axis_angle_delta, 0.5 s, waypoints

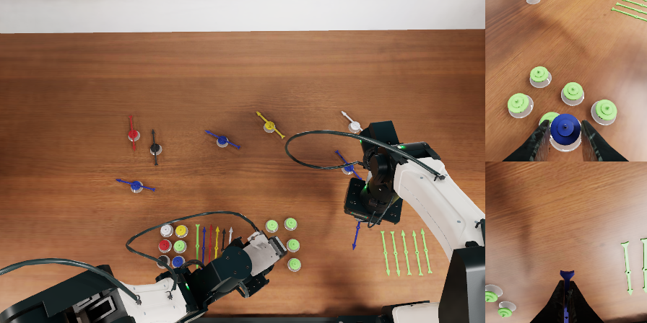R 228 -209 73, -8 4 -100, -31 -95 -1, 3. L 157 -24 48, 44 -69 -57, -84 -54 0, 24. Camera 9 28 897, 38 1 -92, 0 -100 -1

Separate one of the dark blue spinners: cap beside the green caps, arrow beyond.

right position: -3.6 -3.7 -3.5; rotation: -0.07 0.06 1.00 16.5; gripper: 0.0
left position: -2.1 -0.5 -0.7; rotation: -0.81 -0.59 -0.01 1.9; gripper: 0.0
